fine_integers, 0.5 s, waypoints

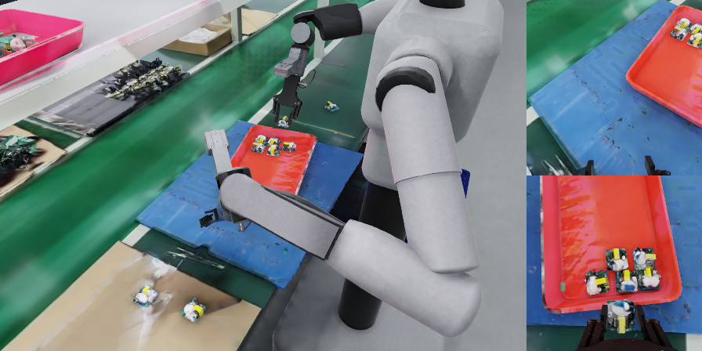R 373 -162 82, -2 50 -87, 100 4 0, 36. L 312 286 84, 44 -41 -80, -69 -72 -1, 69. Camera -49 784 715, 36 -68 -64, -89 -46 0
37259,-16239,8228,-18842,-19678,-5070,3630,31229,28634,8368,25854,-10406,8625,6930

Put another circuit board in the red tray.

37272,-16250,8231,-18830,-19687,-5069,2634,22697,47383,7562,29163,-4814,8057,7037
